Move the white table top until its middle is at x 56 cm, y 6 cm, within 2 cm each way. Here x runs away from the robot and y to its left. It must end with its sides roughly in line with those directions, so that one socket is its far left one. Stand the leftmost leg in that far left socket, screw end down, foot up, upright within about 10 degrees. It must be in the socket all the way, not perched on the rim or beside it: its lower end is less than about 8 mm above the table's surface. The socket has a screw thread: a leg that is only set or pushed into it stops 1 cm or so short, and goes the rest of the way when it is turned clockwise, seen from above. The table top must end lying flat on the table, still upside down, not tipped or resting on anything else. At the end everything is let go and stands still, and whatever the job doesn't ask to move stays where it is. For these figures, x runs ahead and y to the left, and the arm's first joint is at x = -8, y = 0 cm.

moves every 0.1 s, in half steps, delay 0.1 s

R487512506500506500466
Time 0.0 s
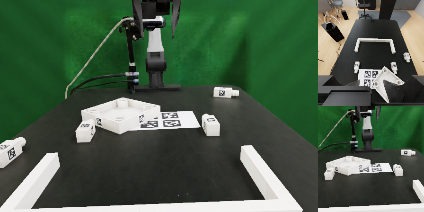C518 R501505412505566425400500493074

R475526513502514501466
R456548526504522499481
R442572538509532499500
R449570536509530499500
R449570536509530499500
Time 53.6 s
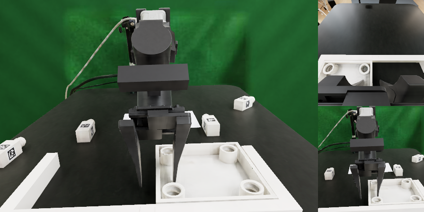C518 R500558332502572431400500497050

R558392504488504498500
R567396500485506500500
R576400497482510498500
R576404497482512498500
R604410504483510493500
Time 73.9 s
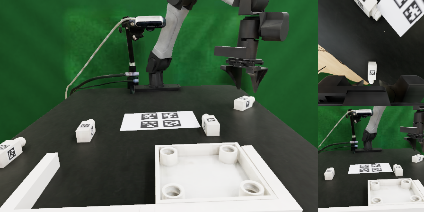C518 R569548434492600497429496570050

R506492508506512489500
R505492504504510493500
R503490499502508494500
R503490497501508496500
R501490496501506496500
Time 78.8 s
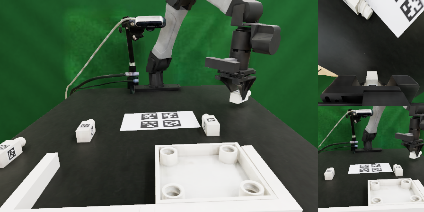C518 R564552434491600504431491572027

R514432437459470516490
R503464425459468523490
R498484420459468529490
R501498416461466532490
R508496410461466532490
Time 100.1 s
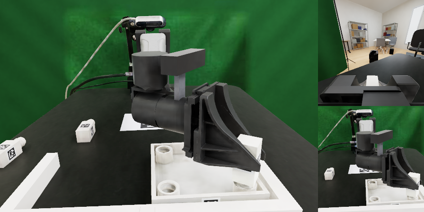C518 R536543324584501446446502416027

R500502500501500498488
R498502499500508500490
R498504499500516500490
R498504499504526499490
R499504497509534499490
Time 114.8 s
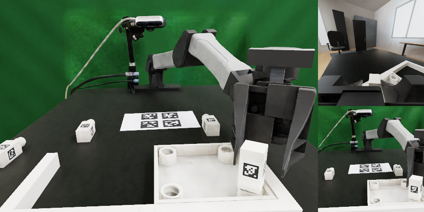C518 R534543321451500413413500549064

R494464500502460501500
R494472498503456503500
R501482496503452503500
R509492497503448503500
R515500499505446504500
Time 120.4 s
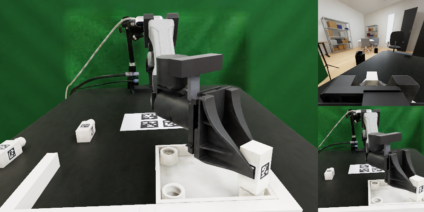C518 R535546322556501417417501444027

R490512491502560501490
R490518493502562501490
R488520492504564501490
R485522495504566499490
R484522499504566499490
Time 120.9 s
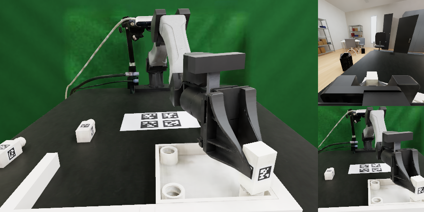C518 R535545321530500405405500470026

R483524501504566499490
R483524501504564499490
R483522501504562499490
R483516501504560499490
R482510503503560499490
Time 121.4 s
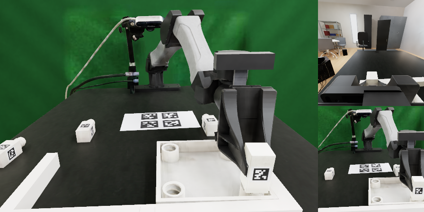C518 R534545321492501400400499508026

R482504503501556498490
R484498505499554497490
R486498504499538497490
R488500505497522497490
R491500503497512497490
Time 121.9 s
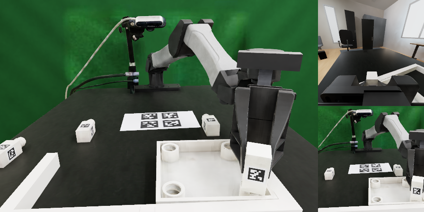C518 R533545321464502407407497536026

R493500502499508497490
R497500501499506497490
hold
hold
hold
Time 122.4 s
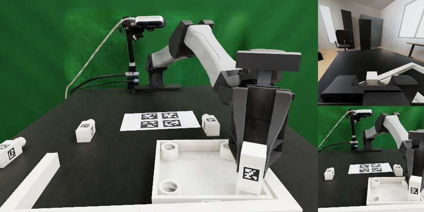C518 R532545321460502408408498540026

hold
hold
R504480499496498499540
R503460499492498498540
R513444519494498498531
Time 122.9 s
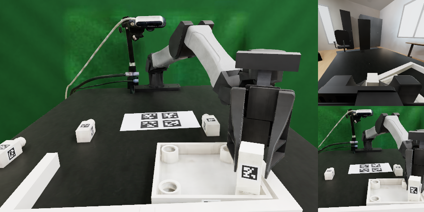C518 R532545321459502409409498541046

R523428541496498499509
R542428560503498497500
R557420566504498493500
R562422568505500491500
R540434546499500489500
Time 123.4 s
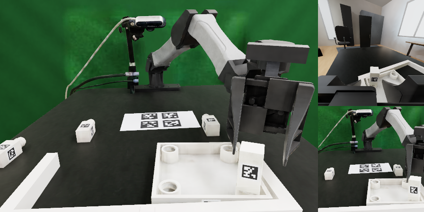C518 R539543330460508409409494540066

R537452541502502488500
R540470544508504488500
R540472544511504487500
R545454537501504484500
R548430526494502479500
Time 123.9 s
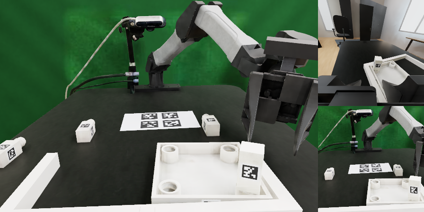C518 R548547341458521412409488540066

R539418515490502478500
R530418510490502480500
R523422505489502482500
R522424505488502484500
R522428505490502484500
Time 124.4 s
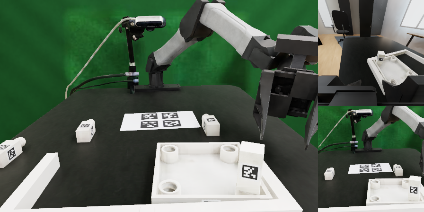C518 R555547346458527413409491541066

R522432505490500486500
R520436504490500486500
R519444506494500487500
R514442502493500489500
R512440495489500488500
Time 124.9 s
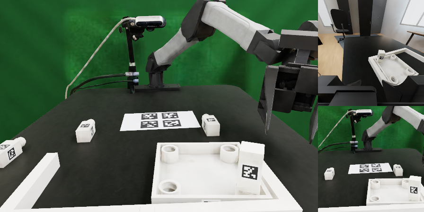C518 R558545348458529414409492542066

R508448496490500491500
R503454497492498493500
R503456497494498494500
R503458499494498494500
R503458499494498494500
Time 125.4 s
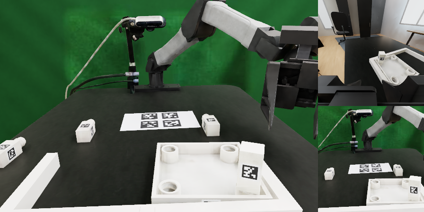C518 R559543347458528414410495542066

R503462499495498494500
R502474501
R502494501
R502510501
R500518500
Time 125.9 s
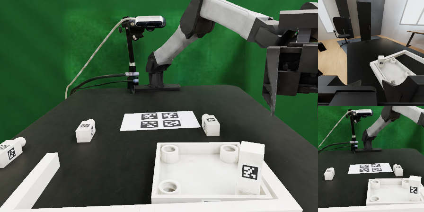C518 R559536347459526413409499542066

R499518502
R499516502
R497516501
R497514501
R497514501
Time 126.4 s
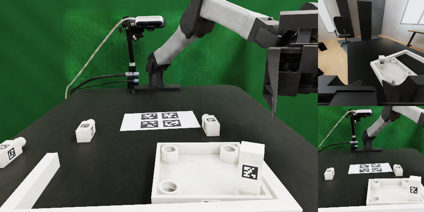C518 R559537347460527412409499541066

R497514501
R497512501
R498510499
R498508499
R498508499
R498508499
R500508500
R500508500
R500508500
R498506499
R500506500
R500506500
R500506500
R500506500
R500504500
hold
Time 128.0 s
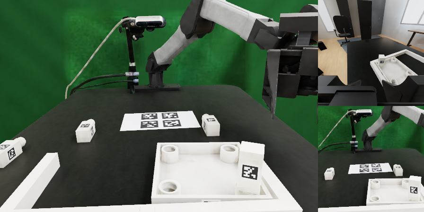C518 R559538347460527413409498541066

hold
hold
hold
hold
hold
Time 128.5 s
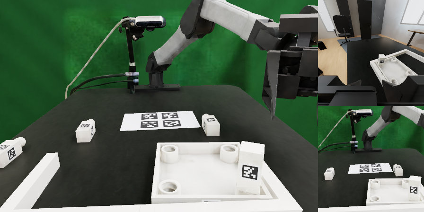C518 R559538347460528413409498541066

hold
hold
hold
hold
hold
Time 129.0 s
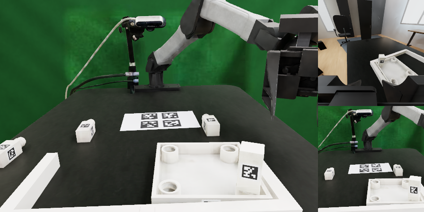C518 R559538347460528413409498541066

hold
hold
hold
hold
hold
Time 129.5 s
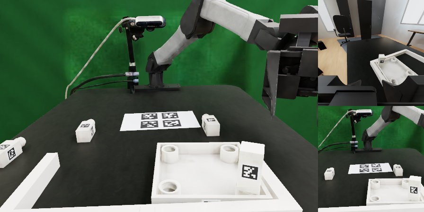C518 R559538347460528413409498541066

done
